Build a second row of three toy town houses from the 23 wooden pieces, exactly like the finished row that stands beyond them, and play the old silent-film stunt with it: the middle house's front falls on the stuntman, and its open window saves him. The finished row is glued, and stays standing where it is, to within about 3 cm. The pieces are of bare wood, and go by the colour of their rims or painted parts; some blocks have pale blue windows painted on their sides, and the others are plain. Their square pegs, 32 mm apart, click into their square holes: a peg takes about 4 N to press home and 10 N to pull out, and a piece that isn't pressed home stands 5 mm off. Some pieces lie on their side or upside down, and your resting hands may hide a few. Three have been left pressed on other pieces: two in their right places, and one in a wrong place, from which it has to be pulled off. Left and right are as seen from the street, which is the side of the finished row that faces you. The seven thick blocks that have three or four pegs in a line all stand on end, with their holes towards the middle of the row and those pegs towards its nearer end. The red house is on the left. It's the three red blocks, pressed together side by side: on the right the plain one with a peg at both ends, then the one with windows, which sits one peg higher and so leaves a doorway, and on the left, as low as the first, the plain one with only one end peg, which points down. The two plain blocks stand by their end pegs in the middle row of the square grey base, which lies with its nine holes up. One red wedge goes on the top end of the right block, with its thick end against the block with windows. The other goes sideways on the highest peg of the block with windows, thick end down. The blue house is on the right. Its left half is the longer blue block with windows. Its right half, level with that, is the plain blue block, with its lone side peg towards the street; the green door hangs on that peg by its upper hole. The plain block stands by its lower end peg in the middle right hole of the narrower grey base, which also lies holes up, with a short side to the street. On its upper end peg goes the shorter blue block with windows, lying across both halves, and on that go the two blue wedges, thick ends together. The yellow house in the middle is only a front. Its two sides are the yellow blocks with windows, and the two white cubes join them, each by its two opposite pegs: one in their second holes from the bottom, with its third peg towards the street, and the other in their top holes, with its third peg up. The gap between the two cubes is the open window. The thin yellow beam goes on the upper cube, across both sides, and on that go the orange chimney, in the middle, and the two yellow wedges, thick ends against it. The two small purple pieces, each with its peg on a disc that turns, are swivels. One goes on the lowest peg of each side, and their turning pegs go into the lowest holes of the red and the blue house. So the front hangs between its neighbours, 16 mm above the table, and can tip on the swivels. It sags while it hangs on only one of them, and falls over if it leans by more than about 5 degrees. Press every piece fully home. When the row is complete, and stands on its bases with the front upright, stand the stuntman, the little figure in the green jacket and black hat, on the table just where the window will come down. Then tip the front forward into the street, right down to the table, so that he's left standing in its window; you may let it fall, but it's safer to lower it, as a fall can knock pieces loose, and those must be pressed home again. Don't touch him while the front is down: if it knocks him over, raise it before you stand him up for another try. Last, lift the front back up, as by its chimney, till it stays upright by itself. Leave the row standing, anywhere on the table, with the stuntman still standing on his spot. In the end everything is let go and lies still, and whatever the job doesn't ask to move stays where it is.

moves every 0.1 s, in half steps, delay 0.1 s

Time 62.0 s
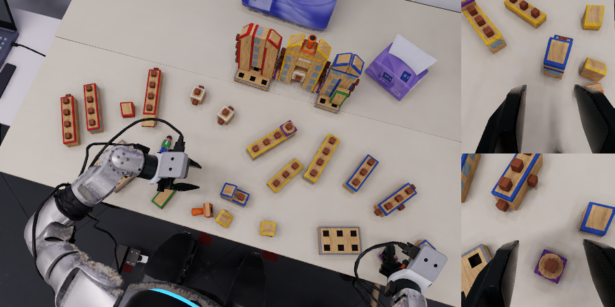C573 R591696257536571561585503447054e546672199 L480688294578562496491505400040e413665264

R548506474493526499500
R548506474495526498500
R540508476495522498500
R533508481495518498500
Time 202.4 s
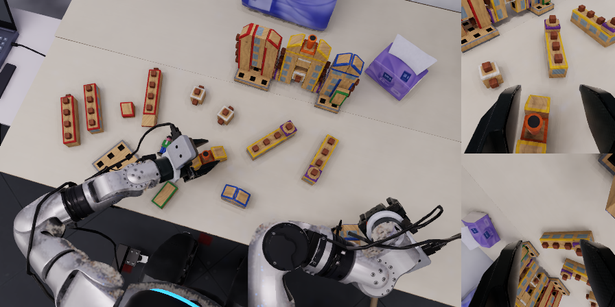C573 R570672276525585545427548451048e515629257 L488687309579542544549501413049e411659266

R551482531492468461500
R555494517493470463500
R554500511495468462500
R550508502494468461500
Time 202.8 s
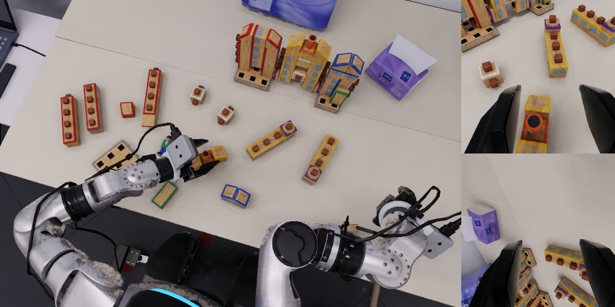C573 R579673279534582546448557436048e520636257 L488687309579542544549501413049e411659266

R548508499494468461500
R547508495497468462500
R546508493497466462500
R543510492497466462500
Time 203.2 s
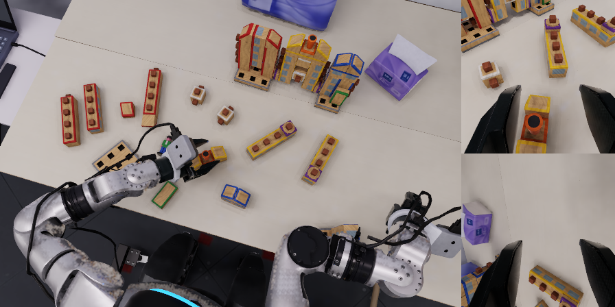C573 R587678277541577548473561425048e528647254 L488687309579542544549501413049e411659266

R541510493499466461500
R539510494499466461500
R539508494499466461500
R538508495497466462500
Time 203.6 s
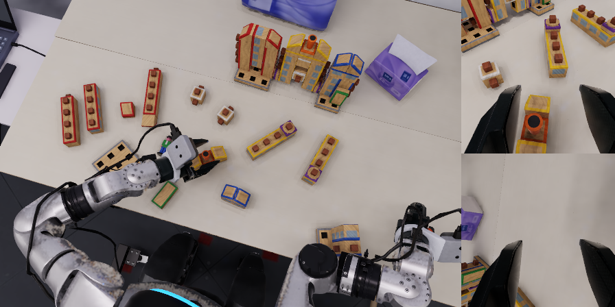C573 R594684273546571553500560420048e535660245 L488687309579542544549501413049e411659266

R536508496498468463500
R532504498499470465500
R529502499499472467500
R512492501502474472500
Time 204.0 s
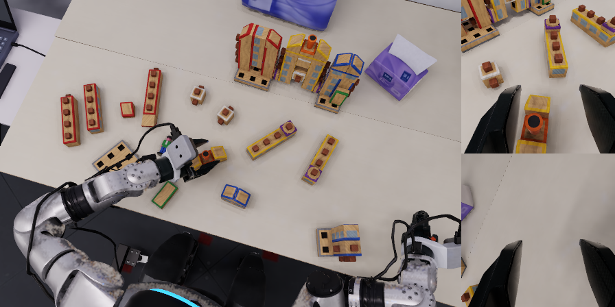C573 R600689270549564559527553420048e540669233 L488687309579542544549501413049e411659266

R496484500504478480500
R479476493504476480500
R473472482501472479500
R464470476502468477507
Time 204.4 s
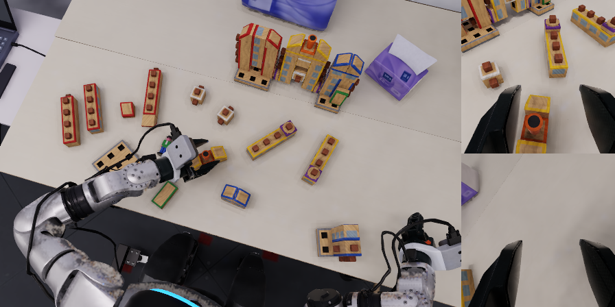C573 R598690270546560566545549425048e541673225 L488687309579542544549501413049e411659266

R455468477501466475507
R450468475501464475500
R449466474501462475500e504510418
R449468474503462474500e504504413
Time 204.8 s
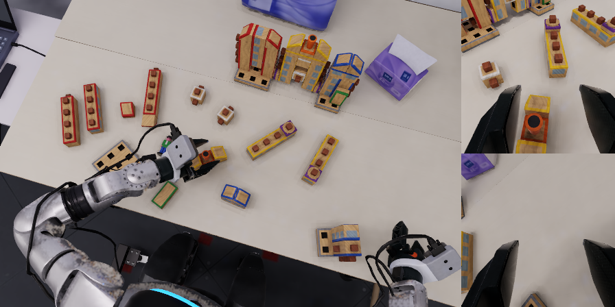C573 R590688265537557573565540436054e541677214 L488687309579542544549501413049e411659266

R447466477504462476500
R449464478506464475500
R452464475503464474500
R451466473502464472500
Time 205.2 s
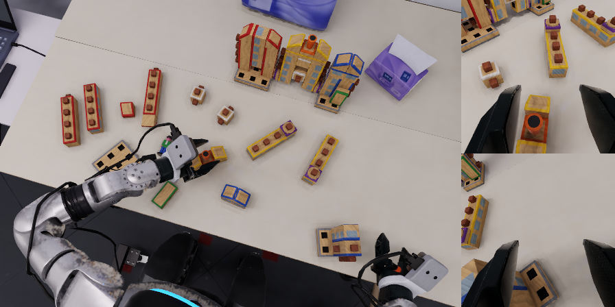C573 R580686260525554580583531453054e541677200 L488687309579542544549501413049e411659266

R451464473502464472500e494472419
R471470481504478480500e496476442
R475470485507480483500
R478472486506482484500
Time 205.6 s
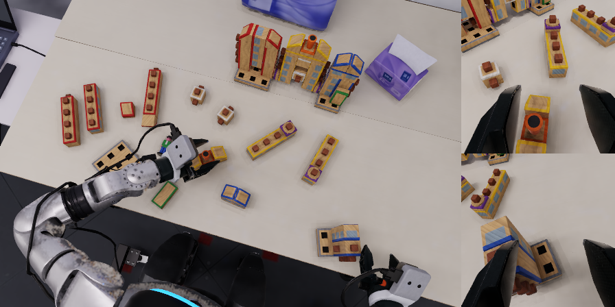C573 R571683256515553583593521470054e540674188 L488687309579542544549501413049e411659266

R479474479502482481500
R490476485503488483500
R497478486504492485500
R500480487503494483500
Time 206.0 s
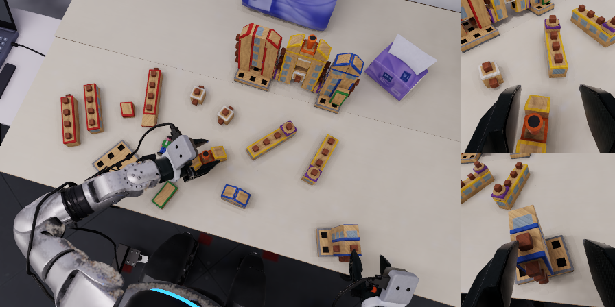C573 R565682255506551586597517483055e539671183 L488687309579542544549501413049e411659266

R499482485501494484500
R499482485501492484500
R501482484500492487500
R502482486499494485500
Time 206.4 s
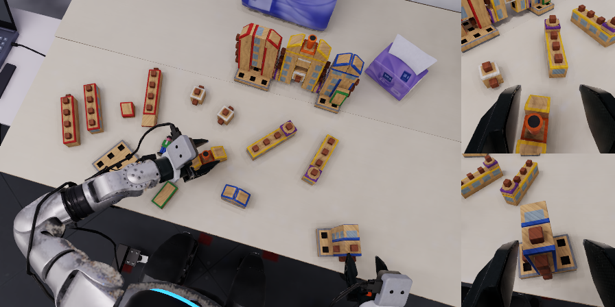C573 R562681254502551586599513490055e538670180 L488687309579542544549501413049e411659266

R505482488500498487500
R511484490501500488500
R513484491502502490500
R515486490502504490500
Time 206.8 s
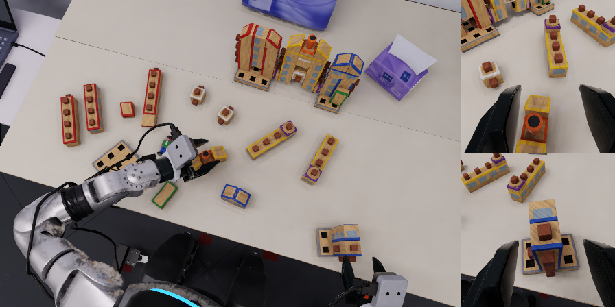C573 R560681253500551586599510494055e538669179 L488687309579542544549501413049e411659266

R515488490501506493500
R515488490501506493500
R513490494502504495500
R509496496
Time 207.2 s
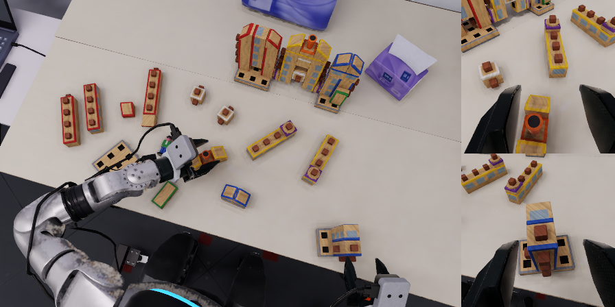C573 R562679252502551586599508493055e537669178 L488687309579542544549501413049e411659266

R505496497
hold
hold
hold
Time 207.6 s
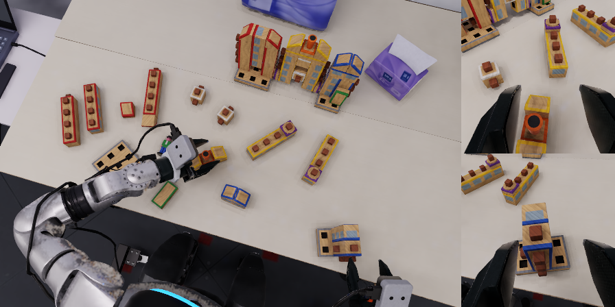C573 R563679252504550586599507492055e537669178 L488687309579542544549501413049e411659266

hold
R495506503499496498500
R491510504497492495500
R487512506496490493500
R488512508498488492500
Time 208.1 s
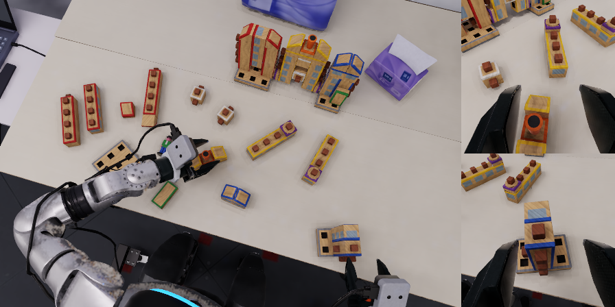C573 R562680252502551586600505494055e537668178 L488687309579542544549501413049e411659266

R490508507499490494500
R494504505500494496500
hold
hold
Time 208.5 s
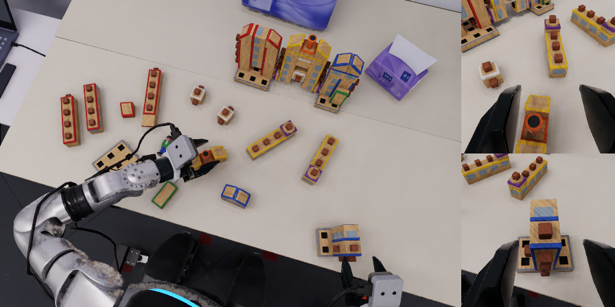C573 R560681253500552586600502499055e537668177 L488687309579542544549501413049e411659266

hold
R495516513500496500500 L484496490498492501500
R494530528502494499500 L469490477498484501500
R496536533 L453486463496482500507
R497536530 L447478455497484499507
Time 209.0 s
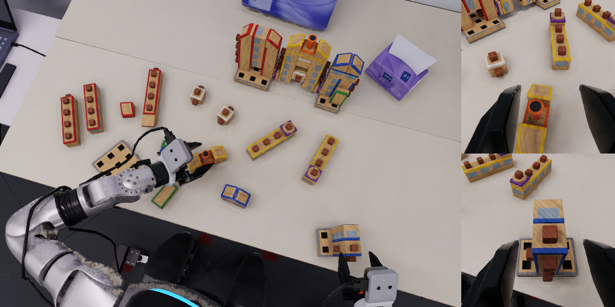C573 R559684256497551586600502502055e538669179 L483688306575544549554501416050e408657263

R498528523 L454476460499486498500
R500522518 L456484461499488498500
R500516513 L455498462497486499500
R500514513 L447506459496486502500
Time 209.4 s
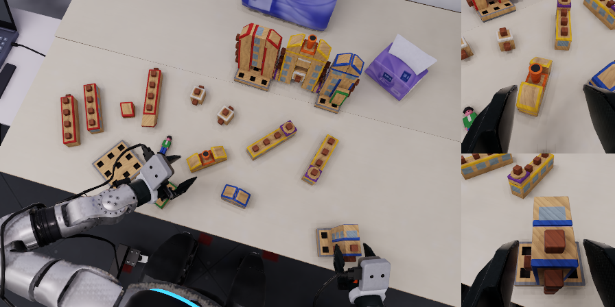C573 R559689260497551586600502502055e538671181 L473687298569549554562499422055e401648255

R500508509500500500460 L452512466496486506500
R501504506502500499460 L454524469496484511500
R500500504502500499460 L461528475495486512500
R499500503500500500469 L460538473487482515500e498486492
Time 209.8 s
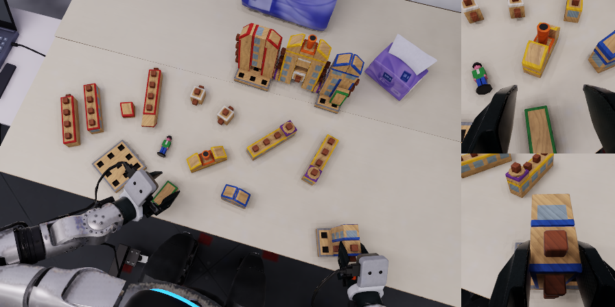C573 R559690261497551586600501502031e538672182 L463692291560555558570499428055e398642249

R499500503500500500469 L460544473481478520500e502488508
R499500503500500500469 L472550478478476519500
L483556484476476519500
R498492501 L489546483482486513500
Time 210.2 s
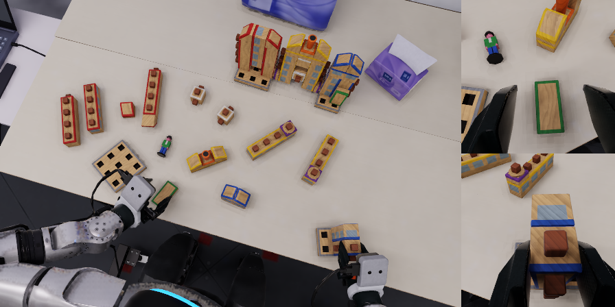C573 R559690261497551586600501502031e538672182 L458697290547564561578503437055e398641249

R498484501 L486538476483492511500
R500470500 L485526478487496506500
R501458502 L491514487492498502500
R501440520503496505490 L495510489
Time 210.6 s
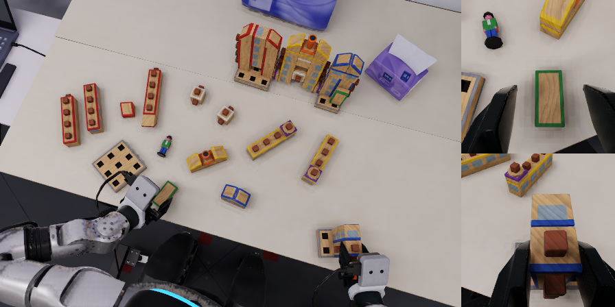C573 R559688261498553585600501502031e540671184 L458701289542569559580503440055e399645251

R501430538500492513490 L496508491
R501446533498492514490 L497506495
R502460537496492520490 L497506495
R503462547495492522490 L498504496
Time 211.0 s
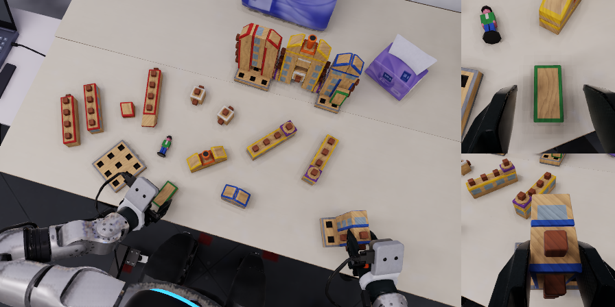C573 R560678267492553585600506506031e547667191 L457701288541570558580502441055e399645250

R502454559495488522490
R501462557492488524490
R502464559492490524490
R502464559493490521490
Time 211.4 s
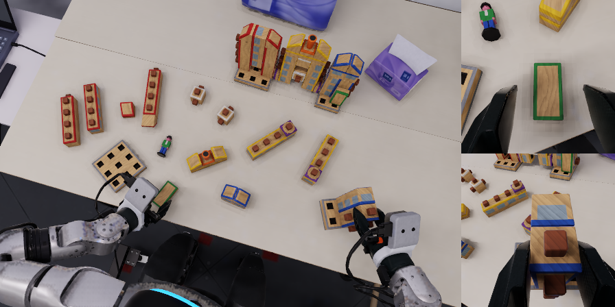C573 R561669278480553583598518512031e554660204 L457702287541571558581502441055e399645250

R496468560491490522490 Le502492508
R493472563491490522490 Le502492508
R491474563493490521490
R474488560492490520490
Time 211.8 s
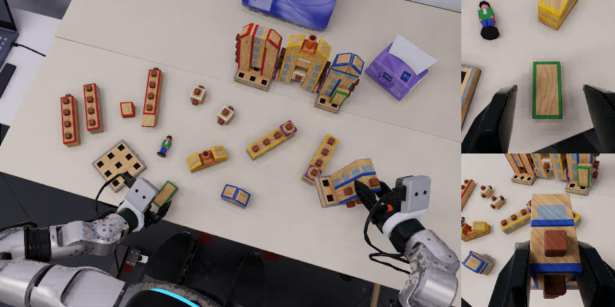C573 R559662290467552579593531518031e556651218 L457702287541571557580501441055e399644251

R459498558492490520490
R450500553494490519490
R444506541496490520490
R438512533498488519490
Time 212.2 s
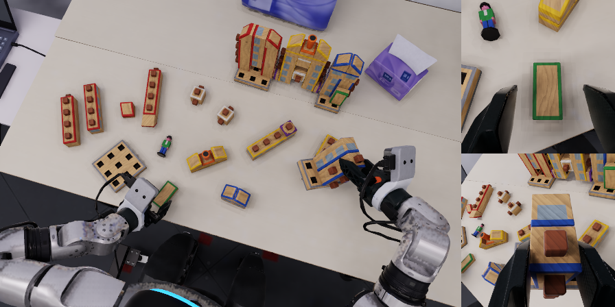C573 R552663300456552573587544521031e554648229 L457702287541570558581501441055e399644251

R434512528500488518490
R430510525501488520490
R431508523501488520490
R438506519502490517490
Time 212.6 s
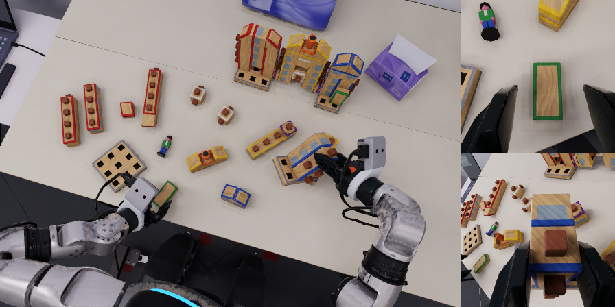C573 R540670304446550568581554524031e550652234 L457702287541570558580501441055e399644251

R452498515503492514490
R460496513503492512490
R464492513503492512490
R468492511505494511490
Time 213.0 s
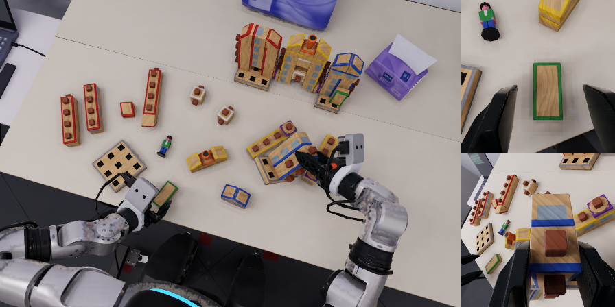C573 R532674306440547565575561526031e547656236 L457702287541570558580502441055e399644251

R471490510504494509490
R474486511505494506490
R477482511505494506490
R477482511505494506490
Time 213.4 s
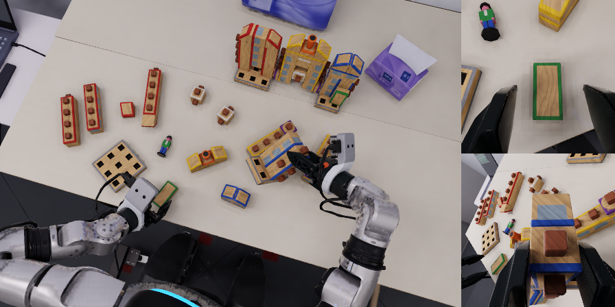C573 R529676306437546563572564526031e545657238 L457702287541570558580502441055e399644251

R477482511507494505490
R478482509507494505490
R482480509507494505490 Le502492508
R487480506506496504490 Le502492508
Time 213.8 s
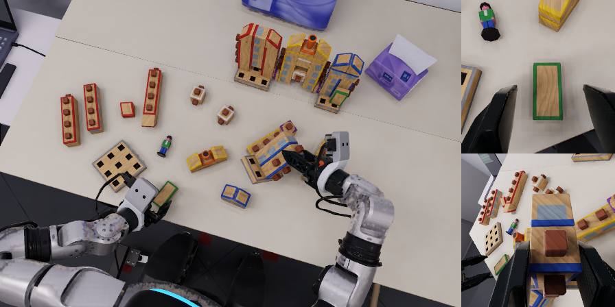C573 R526677307435544562570566527031e545658238 L457702287541570558580502441055e399644251

R489480505506496504490
R489478505507496501490
R489478505507496501490
R489478505508496503490
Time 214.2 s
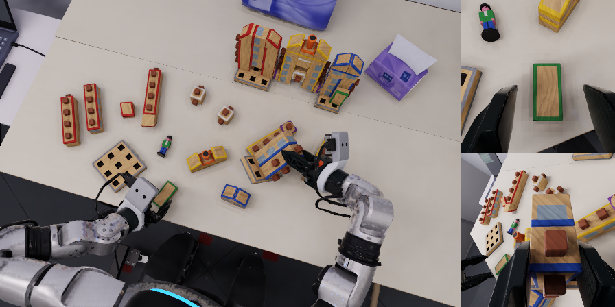C573 R526677307435544562570566527031e544658239 L457702287541570558580502441055e399643252

R492480506505496502490
R494484505
R496492502
hold
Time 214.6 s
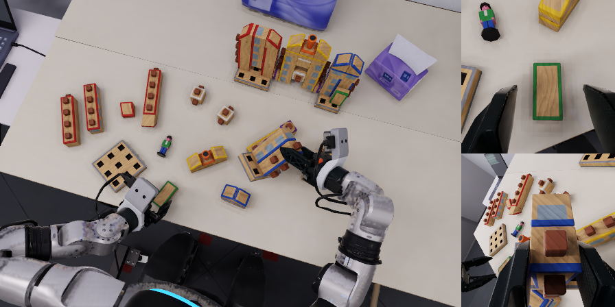C573 R525674308433542562569566530031e544657239 L457702287541570558581501441055e400643252

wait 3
L507518510
L513536518
L514552520
L510558515498502505500
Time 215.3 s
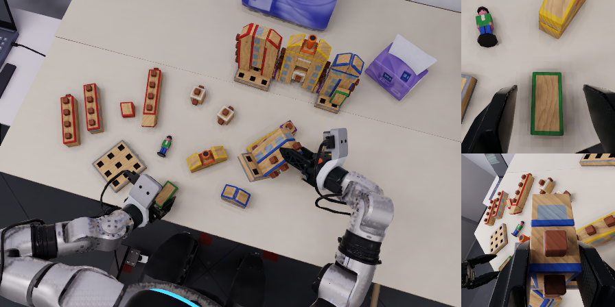C573 R525674308433542562569566530031e544657239 L459705290542569559581500442055e400649252

L506546513498502505500
L504536509
L503520505502504504460
L504510503503504501460
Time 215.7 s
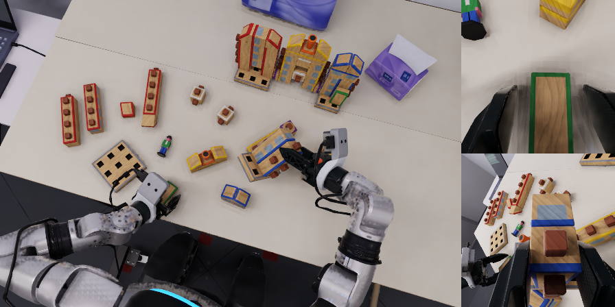C573 R525674308433542562569566530031e544657239 L461712292541571558581500442048e402657253

L501500502503502501460
L503498501503502501470
L503498501500500500470
L503498501500502500470
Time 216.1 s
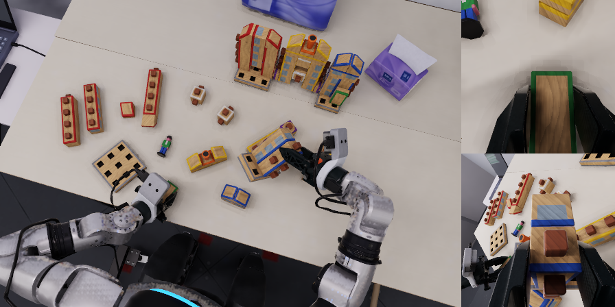C573 R525674308433542562569566530031e544657239 L461713293541571558581501441031e403658253

L503490501
L503482501
L503470501
L502462499
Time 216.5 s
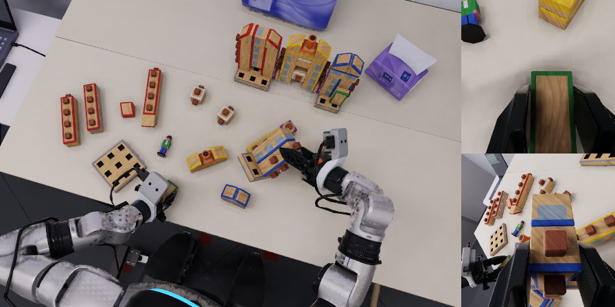C573 R525674308433542562569566530031e544657239 L461711293541571558580502440031e402657253

L515448513505504491490
L528436526512508483490
L542438544515512477490
L549442554517514476490
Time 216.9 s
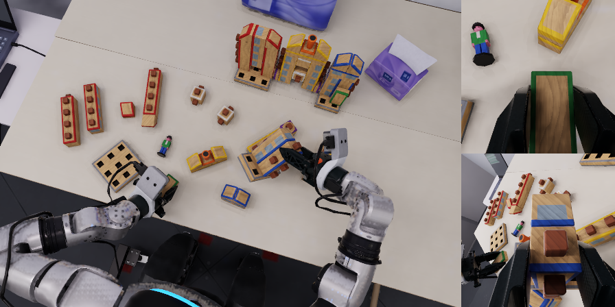C573 R525674308433542562569566530031e544657239 L463703296547566559578501438031e402653255

L545454556515512477490
L544460554514510480490
L545458556514510480490
L544458554515512481490
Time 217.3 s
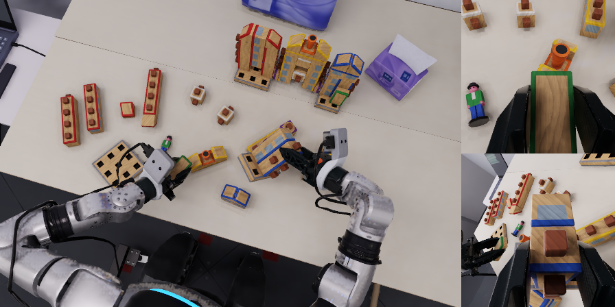C573 R525674308433542562569566530031e544657239 L473694305560552560573495431031e405655259

L556452546517514480490
L572440543522516476490
L585432519524518472490
L586432498524518472490
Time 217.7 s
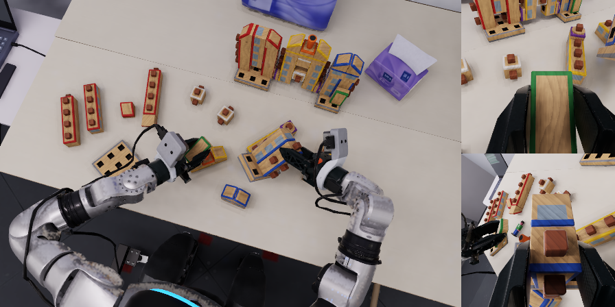C573 R525674308433542562569566530031e544657239 L485685312573536558565493424031e410661264

L578438477523516473490
L566444467520514477490
L559448462519512480490
L558448460521512479490
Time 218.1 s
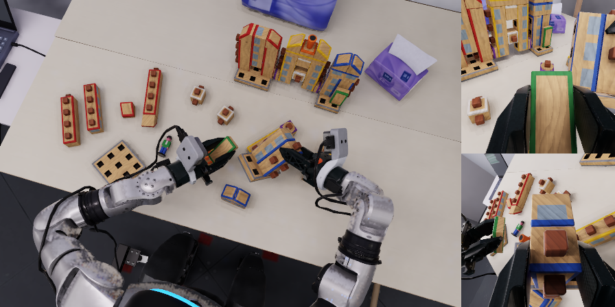C573 R525674308433542562569566530031e544657239 L499677308582519554556492417031e417667267

L553454463519512480490
L544460467516510483490
L536464473514508484490
L525470483510506488490
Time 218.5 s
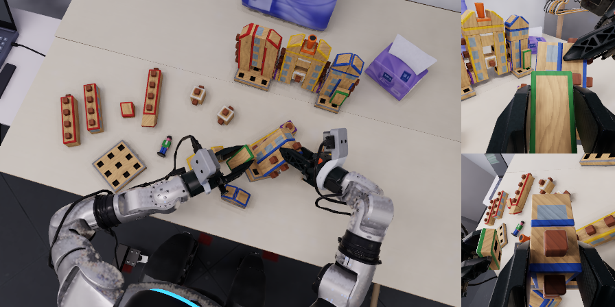C573 R525674308433542562569566530031e544657239 L508671302587506549549494413031e422671267

L523480489509506491490
L524486495509504491490
L525490497509504491490
L521490497507504492490
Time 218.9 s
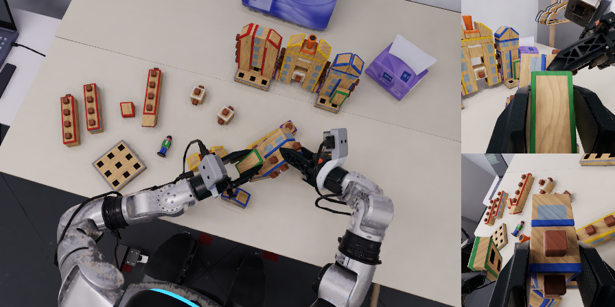C573 R525674308433542562569566530031e544657239 L512670300589500547546495412031e425673268

L519490497507504492490
L519490497505502493490
L519488497507502492490
L514488497506502495490
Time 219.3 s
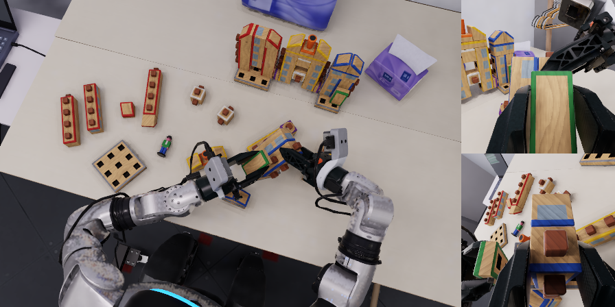C573 R525674308433542562569566530031e544657239 L515670299589496545545495411031e427675267

L508488498505502496490
L504488500
L504486500
L504486500
